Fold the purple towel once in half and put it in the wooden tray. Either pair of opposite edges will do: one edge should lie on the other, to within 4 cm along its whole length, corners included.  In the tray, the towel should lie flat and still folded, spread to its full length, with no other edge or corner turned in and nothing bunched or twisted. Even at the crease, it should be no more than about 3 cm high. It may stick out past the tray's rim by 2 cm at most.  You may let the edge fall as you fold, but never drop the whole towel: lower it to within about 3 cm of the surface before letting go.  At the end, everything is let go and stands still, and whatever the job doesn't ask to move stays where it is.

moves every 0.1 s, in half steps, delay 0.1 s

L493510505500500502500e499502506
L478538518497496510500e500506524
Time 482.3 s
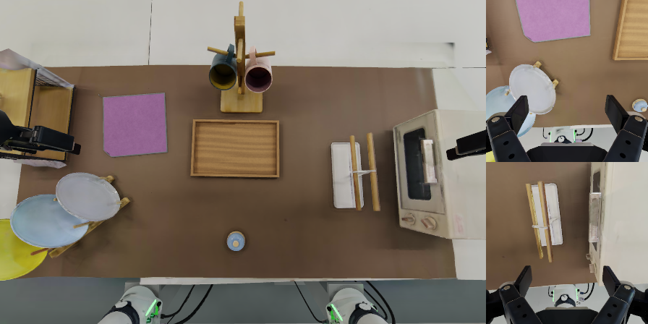C584 R615601265502599483600497493088e606547158 L406604267502600491600498499088e401547155

L454580538492494519500e497514550
L426630559489490531500e490526581
L404674577486490537500e475540608
L391704586486492537500e455554626
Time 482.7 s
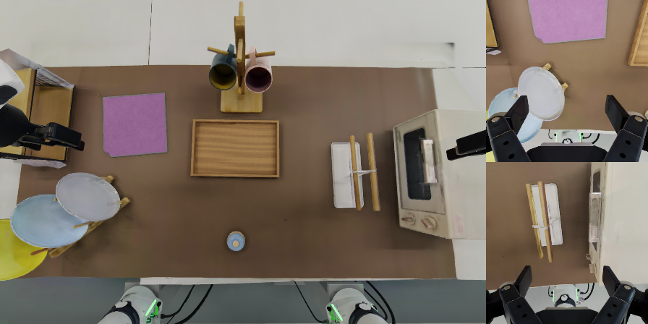C584 R615601265502599483600497493088e606547158 L399614272492599488600508502088e400549161

L385720587489494531500e429568630
L389718586496496522500e406578621
L401706583503498512500e387586604
L418680580510498503500e374588580
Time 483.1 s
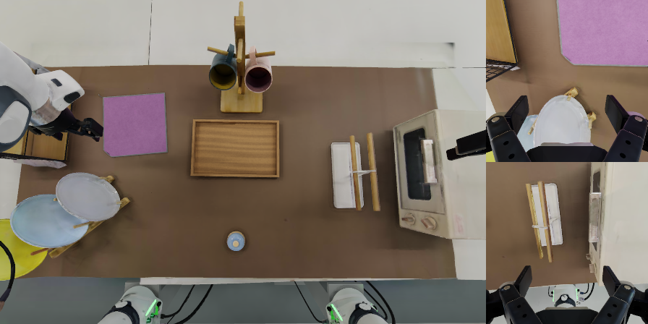C584 R615601265502599483600497493088e606547158 L382648283476595482597525503088e391558178

L434646578519496494500e368588555
L448608577525496488500e370582534
L459570574528494485500e382574515
L469538565525494486500e403562505
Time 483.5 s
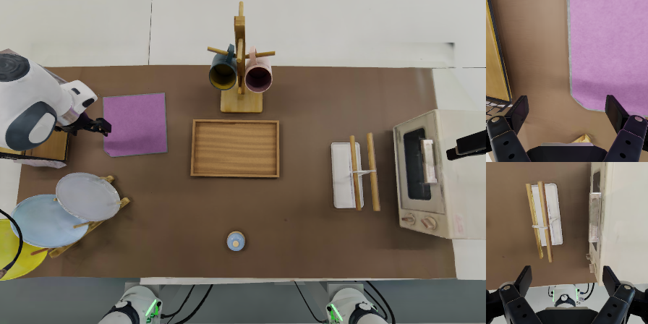C584 R615601265502599483600497493088e606547158 L370671293477597488597524505088e373570187

L481518550521494488500e432546501
L495504536513496493500e462528502
L502498524508496497500
L502496518
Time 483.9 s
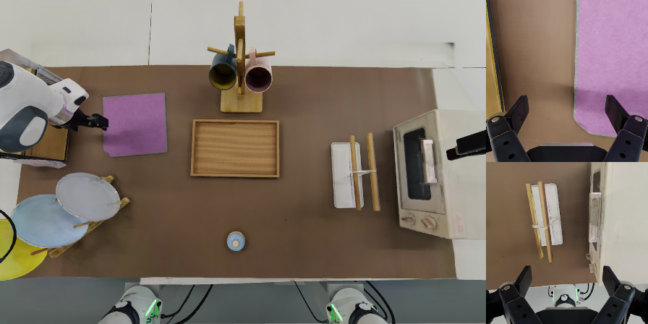C584 R615601265502599483600497493088e606547158 L367676298483598496598517509088e363576187

L502496516
L501496514
L499498514
L499500512
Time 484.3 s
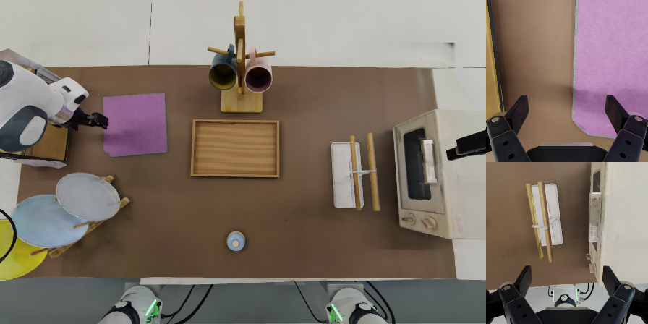C584 R615601265502599483600497493088e606547158 L367675300482598497598518510088e362576187

L499502508
L499504506
hold
hold
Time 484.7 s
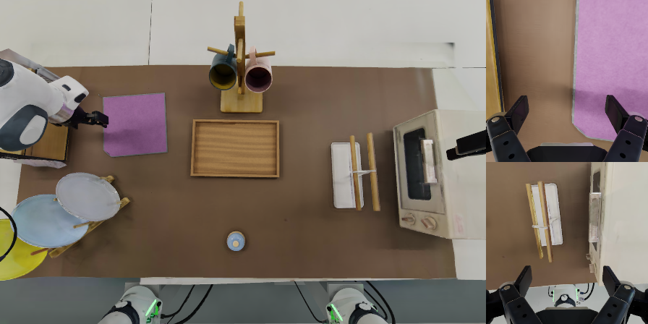C584 R615601265502599483600497493088e606547158 L367675301483598498598518511088e362577187

hold
hold
L500496498
L498498496
L498498496
L498498496
L498498496
L498498496
L498498496
L498498496
L498498496
L498498496
L500498496
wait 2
L498500496
L498500496
L498506496500502502462
